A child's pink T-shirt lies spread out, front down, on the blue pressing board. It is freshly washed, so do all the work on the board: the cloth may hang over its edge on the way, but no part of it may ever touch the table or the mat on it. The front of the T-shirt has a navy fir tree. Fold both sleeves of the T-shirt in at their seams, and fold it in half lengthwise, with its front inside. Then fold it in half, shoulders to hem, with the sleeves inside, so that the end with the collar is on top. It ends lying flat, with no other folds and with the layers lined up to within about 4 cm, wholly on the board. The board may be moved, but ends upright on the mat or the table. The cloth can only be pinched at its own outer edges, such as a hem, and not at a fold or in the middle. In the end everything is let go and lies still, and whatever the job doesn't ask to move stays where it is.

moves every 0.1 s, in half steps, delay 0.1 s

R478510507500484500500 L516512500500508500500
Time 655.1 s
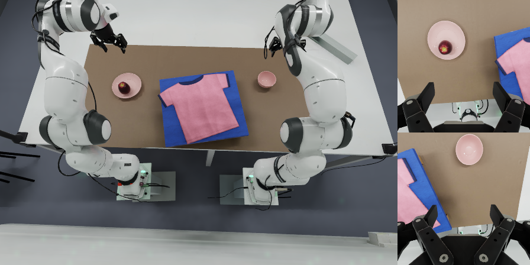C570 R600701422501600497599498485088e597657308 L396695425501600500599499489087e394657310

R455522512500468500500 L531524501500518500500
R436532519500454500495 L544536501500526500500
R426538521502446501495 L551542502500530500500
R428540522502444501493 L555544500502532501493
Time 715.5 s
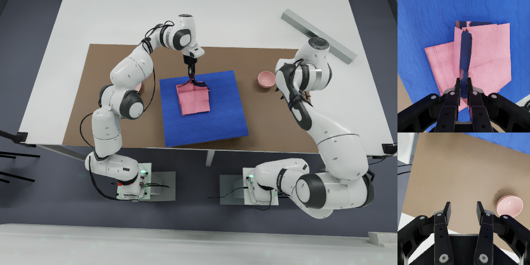C570 R602722382500600500460500592047e604658262 L489751422509591459493460409012e415686353

L484514518500504506490
L484514518502504507490
L484512515502504507490
L484512515503502508490
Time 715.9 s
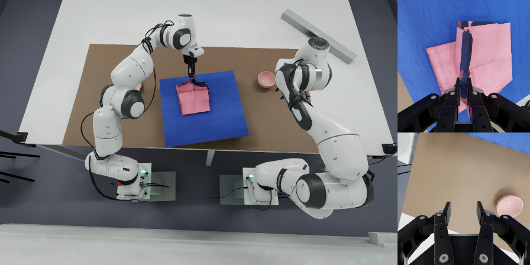C570 R602722382500600500460500592047e604658262 L489751423509590458492459409012e416688354

L483512514503502508490
L483512514503502508490
L483512514502502507490
L484510513502502507490
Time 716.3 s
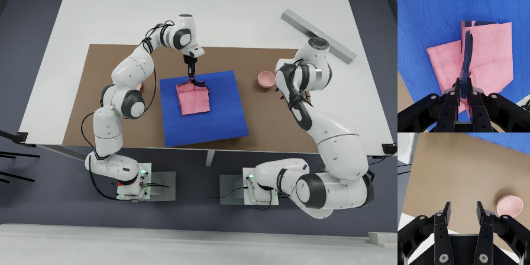C570 R602722382500600500460500592047e604658262 L489752423508591458492459409012e416688354

L489502509
L493492505
L496488502
L497488500
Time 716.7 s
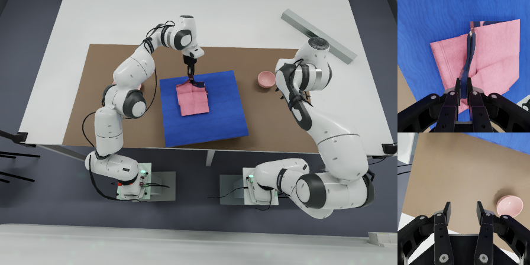C570 R602722382500600500460500592047e604658262 L487754425505591459492459409012e417690355

L497492500
L498494499
hold
hold
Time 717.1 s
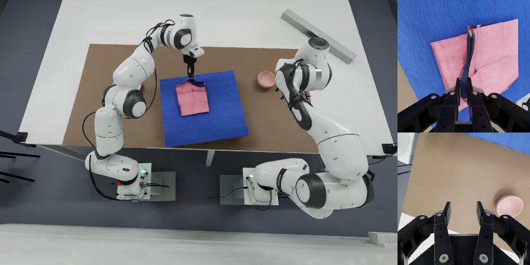C570 R602722382500600500460500592047e604658262 L487753425505591459492459409012e417690355

hold
hold
hold
hold
L498498499500500500520
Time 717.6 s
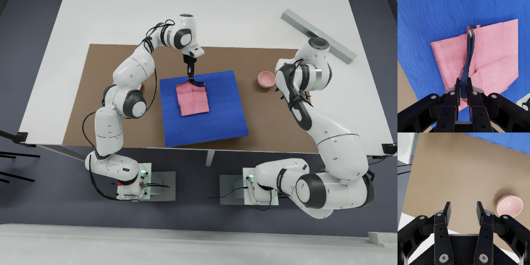C570 R602722382500600500460500592047e604658262 L487753425505591459492459409012e417690355

L498498499500500500520
L498498499500500500520
L498498499500500500510
hold
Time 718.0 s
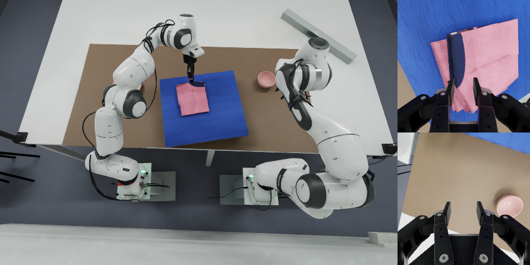C570 R602722382500600500460500592047e604658262 L487753425505591459492459409032e417690355

hold
hold
hold
hold
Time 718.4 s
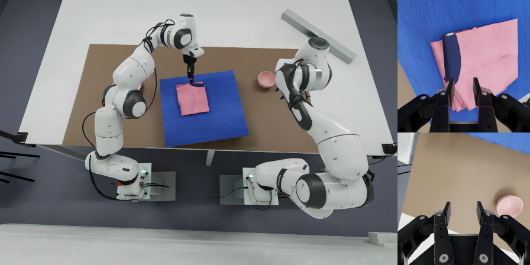C570 R602722382500600500460500592047e604658262 L487753425505591459492460409032e417690355

hold
hold
L496498526513500500500
L492492552524500502500
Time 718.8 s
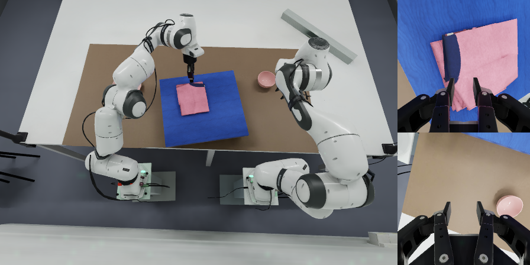C570 R602722382500600500460500592047e604658262 L487753425505591459492460409032e417689355

L491456556539500504500
L492422546547500506500
L476404506543500505509
L458402472536500507509
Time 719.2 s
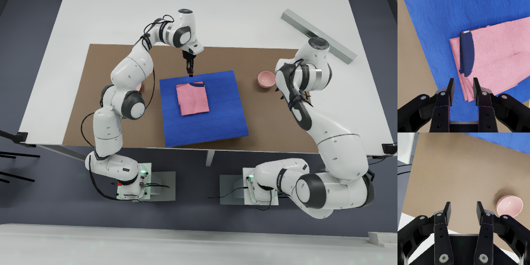C570 R602722382500600500460500592047e604658262 L486746433505597474492475404032e416685351

L437416448528498508513
L423432439523498507505
L423444436522498505509
L428450433520498501505
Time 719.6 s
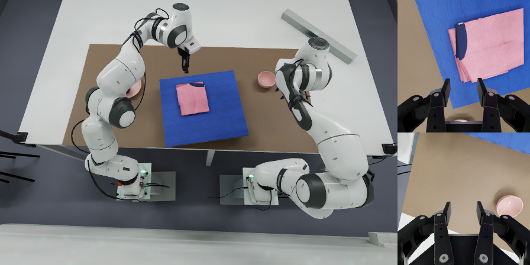C570 R602722382500600500460500592047e604658262 L479731428501599489492489401045e411671337

L455472445513498498500
L477492462507498498500
L496508478
L509518492
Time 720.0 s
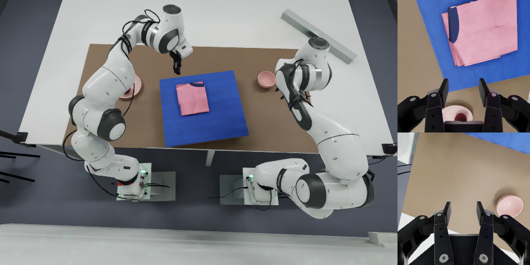C570 R602722382500600500460500592047e604658262 L470723421498600496493496400050e406662323

L516520500499500492500
L517516502499500492500
L513510500500500494500
L508502499
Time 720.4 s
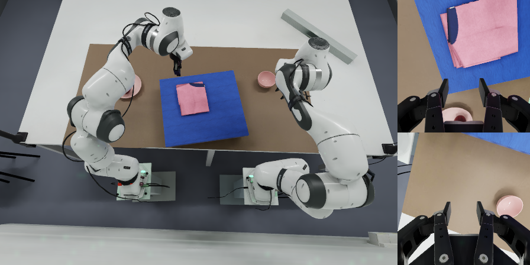C570 R602722382500600500460500592047e604658262 L471726420499600496493496400050e406662322

L507498498
L504496498
L504496498
L501496498
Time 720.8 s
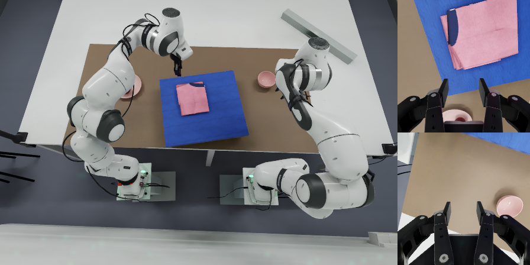C570 R602722382500600500460500592047e604658262 L471726420500600496493496400050e406662322

hold
hold
hold
hold
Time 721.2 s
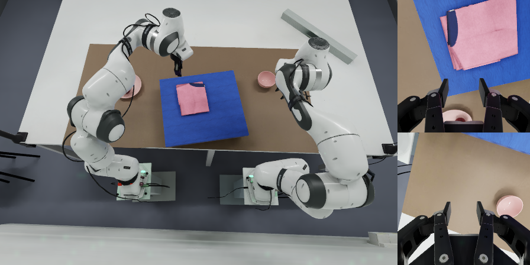C570 R602722382500600500460500592047e604658262 L472726420501600496493496400050e406662322

hold
hold
hold
hold
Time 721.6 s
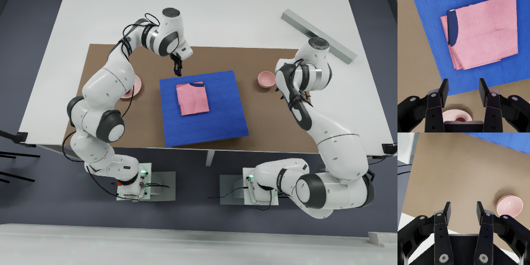C570 R602722382500600500460500592047e604658262 L472726420501600497493497400050e406662322

hold
hold
hold
hold
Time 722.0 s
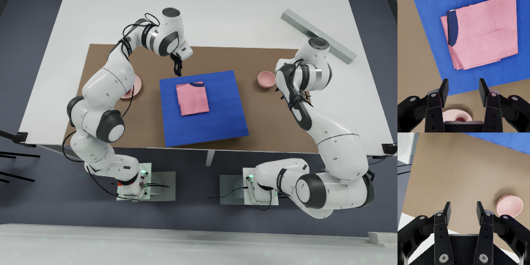C570 R602722382500600500460500592047e604658262 L472726420501600497493497400050e406662322

hold
hold
